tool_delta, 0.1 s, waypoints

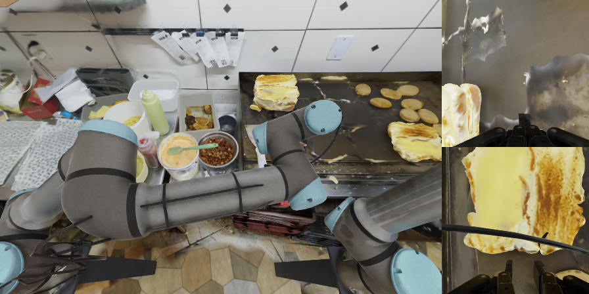R 875 547 398, -9 100 1, 10 0 100, 30. L 277 543 449, 17 81 56, -2 57 -82, 0. Camera 594, 0 83 55, 100 0 0

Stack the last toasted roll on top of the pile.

R502498527500499500500 L500501504
